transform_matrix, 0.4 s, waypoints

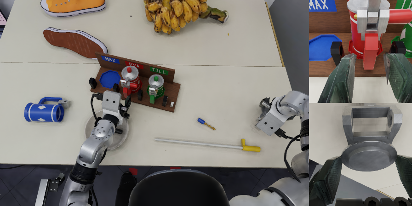R 298 -381 52, 21 -22 -95, 70 71 -1, 65. L 374 120 70, 89 -30 -34, -31 -95 1, 33. Camera 79 30 678, 39 -2 -92, -5 -100 0
right matrix: -0.679 0.704 0.207 0.298 0.668 0.710 -0.221 -0.381 -0.303 -0.012 -0.953 0.052; gripper: 0.065
left matrix: 0.323 -0.314 0.893 0.374 -0.098 -0.949 -0.298 0.120 0.941 0.008 -0.337 0.070; gripper: 0.033

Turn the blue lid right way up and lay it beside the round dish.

right matrix: -0.784 0.563 0.262 0.321 0.619 0.739 0.265 -0.244 -0.045 0.370 -0.928 0.069; gripper: 0.024
left matrix: 0.423 -0.488 0.764 0.315 0.196 -0.773 -0.603 0.096 0.885 0.404 -0.231 0.095; gripper: 0.045
